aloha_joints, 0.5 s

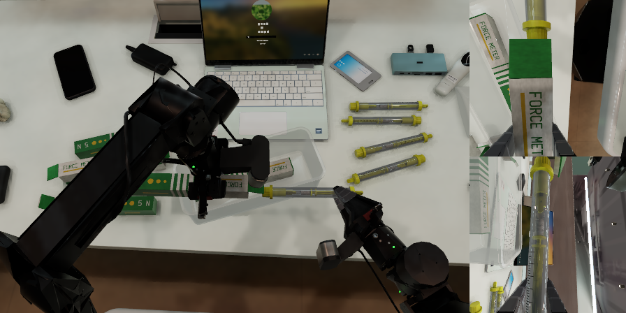R joints 32 75 6 71 -5 -90, 282 -117 152, 80 59 0, 0 0 100, 17. L joints -33 104 105 -86 8 56, 285 96 179, -1 -16 -99, -100 -1 2, 32. Camera 3 4 850, 45 9 -89, 5 -100 -7
[-0.584, 1.824, 1.841, -1.498, 0.132, 0.979, 0.36, 0.562, 1.315, 0.106, 1.236, -0.093, -1.569, 0.20]

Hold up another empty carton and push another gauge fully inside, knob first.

[-0.584, 1.824, 1.841, -1.497, 0.132, 0.979, 0.31, 0.617, 1.164, 0.186, 1.011, -0.028, -1.559, 0.05]
